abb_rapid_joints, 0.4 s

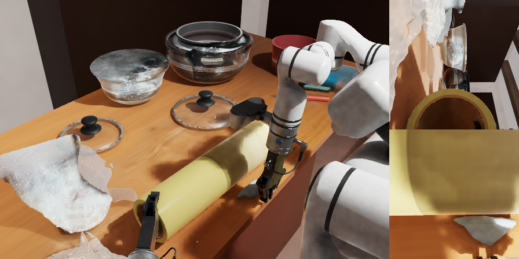R joints 85 91 -124 -103 -96 -98 279, 239 -11 19, 5 7 -100, 2 -100 -7, 13. L joints 3 -110 53 77 69 92 -181, 356 224 95, 65 -76 0, 0 0 100, 16. Camera -81 572 630, 57 -61 -55, -73 -68 0
T_ROB_R: MoveAbsJ [85.2,90.8,-124.0,-102.7,-95.7,-98.0,279.1], vmax, fine, tool0;
T_ROB_R: g_MoveTo 13.0;
T_ROB_L: MoveAbsJ [2.9,-109.9,53.0,76.8,68.6,91.8,-180.7], vmax, fine, tool0;
T_ROB_L: g_MoveTo 16.0;

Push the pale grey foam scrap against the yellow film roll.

T_ROB_R: MoveAbsJ [85.0,91.1,-124.4,-101.8,-96.2,-97.5,278.1], vmax, fine, tool0;
T_ROB_R: g_MoveTo 11.7;
T_ROB_L: MoveAbsJ [3.2,-109.8,53.2,76.3,68.2,91.5,-180.4], vmax, fine, tool0;
T_ROB_L: g_MoveTo 0.0;
